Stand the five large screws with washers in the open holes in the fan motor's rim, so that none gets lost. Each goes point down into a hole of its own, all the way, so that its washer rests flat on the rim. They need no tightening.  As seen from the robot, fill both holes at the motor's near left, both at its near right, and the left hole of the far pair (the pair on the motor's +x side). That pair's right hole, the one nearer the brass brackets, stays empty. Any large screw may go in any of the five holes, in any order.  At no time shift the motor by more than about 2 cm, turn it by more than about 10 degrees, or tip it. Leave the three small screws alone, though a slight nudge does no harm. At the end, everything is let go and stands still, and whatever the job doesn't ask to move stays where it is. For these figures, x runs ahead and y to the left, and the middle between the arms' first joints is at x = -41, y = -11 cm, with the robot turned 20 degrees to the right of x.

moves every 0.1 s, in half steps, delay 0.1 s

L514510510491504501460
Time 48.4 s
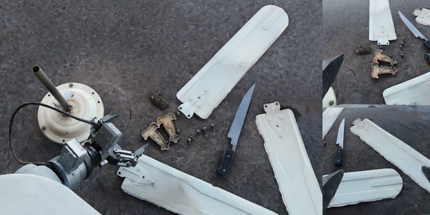C570 R568748260535560572589503454102e508668129 L489742326558556560571502430101e382670223

L530520521481506500460
L545524538481508500460
L551534539482508502460e519560583
L549534536484506501460e519552583
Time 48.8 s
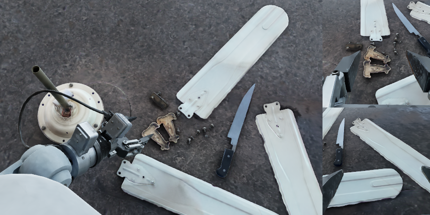C570 R568748260535560572589503454102e508668129 L495748329559564549568492427055e385678232

L550536530485506502469
L552542526485506502484
L557542526485506502494
L536530520489504502500e520524561
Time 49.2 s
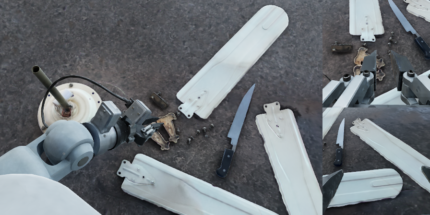C570 R568748260535560572589503454102e508668129 L505756335560570539565485426018e391688246

L540528518489504502500e520520565
L544542517487504506500
L556546521486504504500
L538530516492502503500e524514560
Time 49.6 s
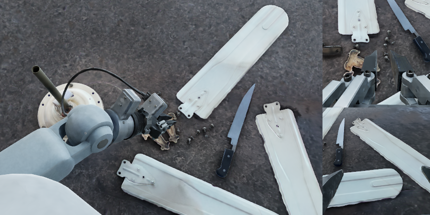C570 R568748260535560572589503454102e508668129 L514763338559575530564480425017e397694259

L537532514490504504500e509500589
L543544515486506509500
L545542519488504507500
L546542516488506510500
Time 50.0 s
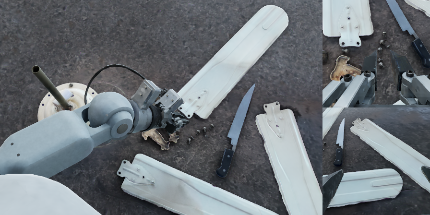C570 R568748260535560572589503454102e508668129 L521769340558578523563475426017e402695274

L546550513484506515500e543476631
L543544523487506517500
L541540519490506518500
L531536516491504520500
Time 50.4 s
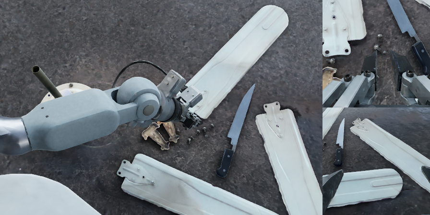C570 R568748260535560572589503454102e508668129 L533779342551586510563471428017e413691299

L525532517493504523500
L520528516496502527500e581448598
L517524515498502530500
L516520514503504534500
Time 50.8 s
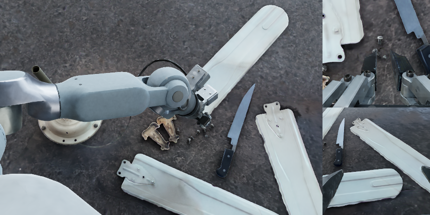C570 R568748260535560572589503454102e508668129 L537786343536593503567477429017e428683317

L515518512503502534500e609448559
L509508514504502521500e573456541
L504506521506502517500
L498514511504500521500
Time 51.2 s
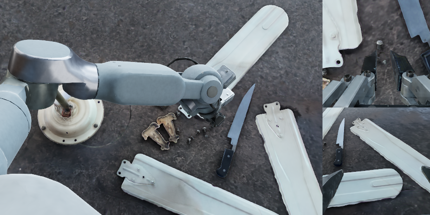C570 R568748260535560572589503454102e508668129 L540789344517598504569491428017e446675327

L508508502502500515500
L506506510504500510500
L500512512504500510500e539478509
L503512505e535476511
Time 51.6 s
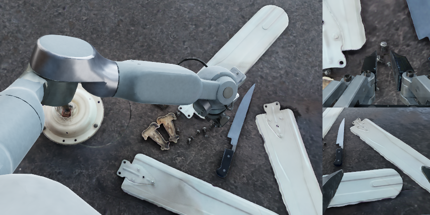C570 R568748260535560572589503454102e508668129 L541791344508600505570498428017e455673328

L503508508
L499504506
L499502503
hold
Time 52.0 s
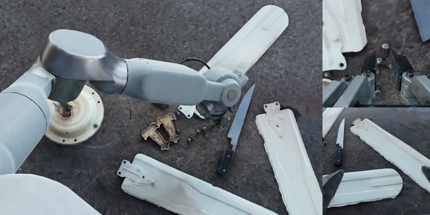C570 R568748260535560572589503454102e508668129 L541792345506600506569500428017e459670329

hold
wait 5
L503504501500500500510
L506510501500498500510
L504514500500498500507
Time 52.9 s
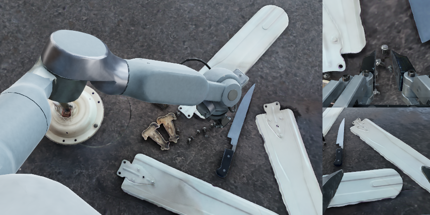C570 R568748260535560572589503454102e508668129 L541793345506600506569500428020e459670329

L502512499e520480509
L496516498e521476510
L497512507
L496510505
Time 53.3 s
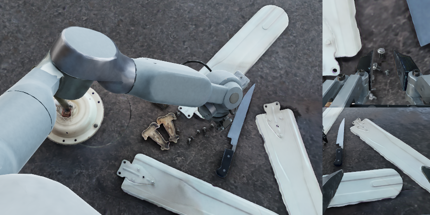C570 R568748260535560572589503454102e508668129 L543795345506600506570500428026e463668329

L497508499
L497508499e513484506
L498508497e514482508
L497504502
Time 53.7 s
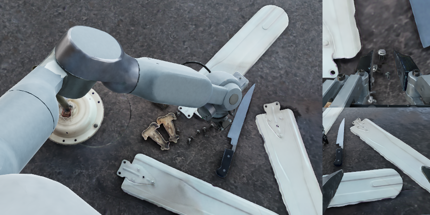C570 R568748260535560572589503454102e508668129 L542797345506600506570500429026e465667330

L497504502
L498506497
L498508497e510488505
L497508495e513486506
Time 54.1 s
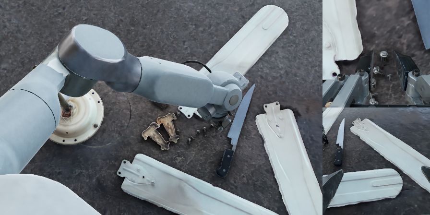C570 R568748260535560572589503454102e508668129 L542798345506600506570500429026e467666330

L500500500
hold
hold
hold
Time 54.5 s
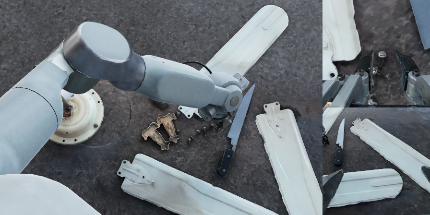C570 R568748260535560572589503454102e508668129 L543798345506600506570500428026e468664330

hold
L497500499
L493500500
L494500502
L496500500
Le506488506
Le506488506
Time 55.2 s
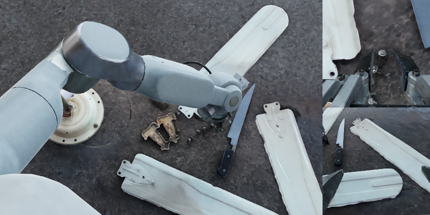C570 R568748260535560572589503454102e508668129 L542798345506600506570500429026e468664331

hold
hold
hold
hold
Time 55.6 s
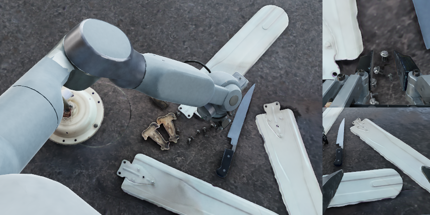C570 R568748260535560572589503454102e508668129 L542798345506600506570500429026e469663331

hold
hold
hold
L502500499499500498474
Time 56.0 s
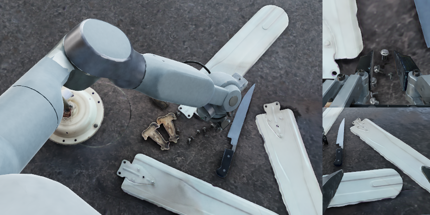C570 R568748260535560572589503454102e508668129 L542798345506600506570500428026e469663331

L502500499499500498474
L499500503500500500484
L498500504501500502492
L499500503500500500492
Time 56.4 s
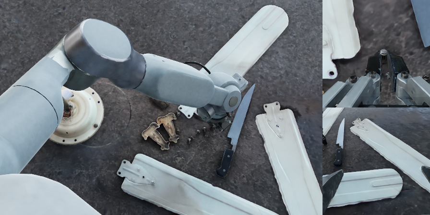C570 R568748260535560572589503454102e508668129 L542798344506600505570499428009e469662331

L499500503500500500492
hold
L499494503
L499490503
L501482502
L502476499
L491468496506498487492
L476464496512498474492e415466542
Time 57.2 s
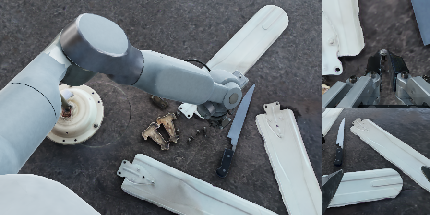C570 R568748260535560572589503454102e508668129 L542794346508599507570500429009e465660334

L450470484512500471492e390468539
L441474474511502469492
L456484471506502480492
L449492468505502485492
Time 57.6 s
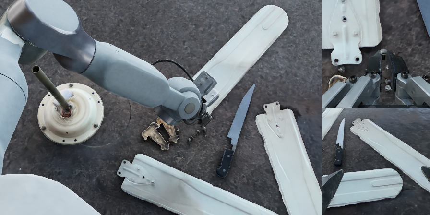C570 R568748260535560572589503454102e508668129 L534788348527595518571493430009e447655340

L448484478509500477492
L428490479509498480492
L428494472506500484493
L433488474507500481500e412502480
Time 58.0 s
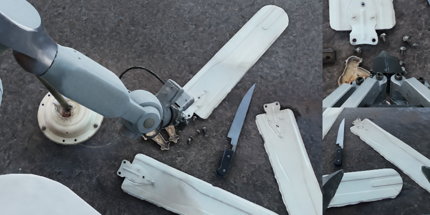C570 R568748260535560572589503454102e508668129 L521785346540588526570489429000e429653340

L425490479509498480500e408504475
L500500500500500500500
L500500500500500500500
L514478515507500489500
